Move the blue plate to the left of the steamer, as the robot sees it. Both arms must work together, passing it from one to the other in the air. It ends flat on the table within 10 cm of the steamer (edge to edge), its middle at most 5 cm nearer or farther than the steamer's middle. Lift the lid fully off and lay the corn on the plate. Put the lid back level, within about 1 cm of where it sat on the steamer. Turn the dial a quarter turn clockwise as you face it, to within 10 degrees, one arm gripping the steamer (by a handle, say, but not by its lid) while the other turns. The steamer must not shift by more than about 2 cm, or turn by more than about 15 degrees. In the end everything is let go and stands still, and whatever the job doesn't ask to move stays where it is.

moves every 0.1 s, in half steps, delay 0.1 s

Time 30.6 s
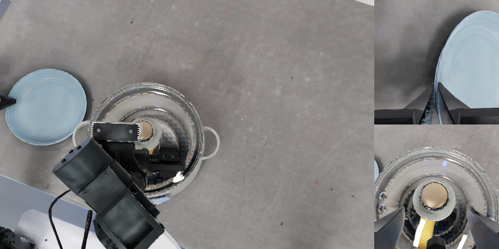C575 R478648282503579561600500495069 L391699318554581526584449485004

hold
R499506504 L499500498499500503521
R500512511 L499500498499500503521
R498522520 L496488499501500497514
R499528528 L491476499
R499526526 L490468495
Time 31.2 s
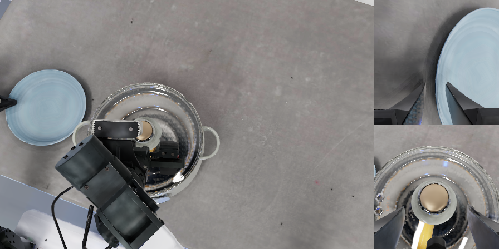C575 R479651284504579561600499495069 L390699317552582524586451485023

R497520520 L489468493
R495514517 L490470495
R495512515 L494474496
R495508510 L495478498
